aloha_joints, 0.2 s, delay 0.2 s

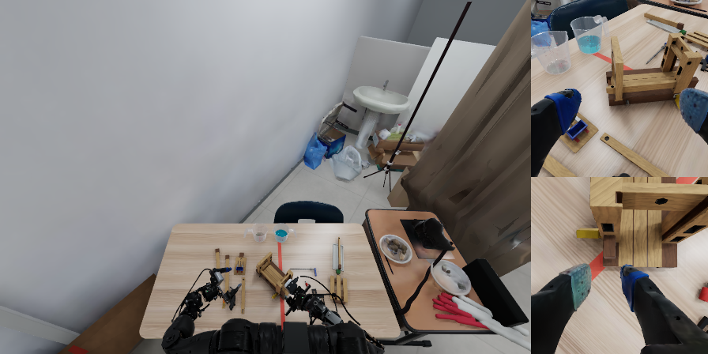R joints 5 35 -49 104 25 -3 -39, 240 -26 94, 45 46 -76, 73 -69 1, 23. L joints 2 -64 30 70 -25 -43 -45, 280 217 185, 60 -77 -20, -79 -61 0, 79. Camera -109 75 1221, 70 2 -71, 3 -100 1
[0.031, -1.124, 0.517, 1.227, -0.439, -0.743, -0.782, 0.85, 0.093, 0.612, -0.854, 1.820, 0.443, -0.049, -0.689, 0.25]

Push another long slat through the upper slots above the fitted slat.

[0.031, -1.124, 0.517, 1.227, -0.439, -0.743, -0.782, 0.86, 0.080, 0.665, -0.800, 1.880, 0.484, -0.083, -0.715, 0.33]
